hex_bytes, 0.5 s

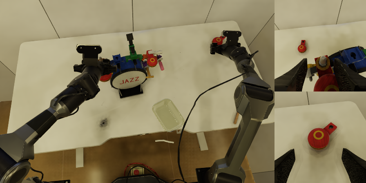R 414 814 636, 1 65 76, 100 0 -2, 86. L -145 631 424, 1 62 79, 100 1 -1, 47. Camera 868, 0 90 43, 100 1 0

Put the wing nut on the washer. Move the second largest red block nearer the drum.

80080080080080080023D68A7AB4F968E74396C6C4
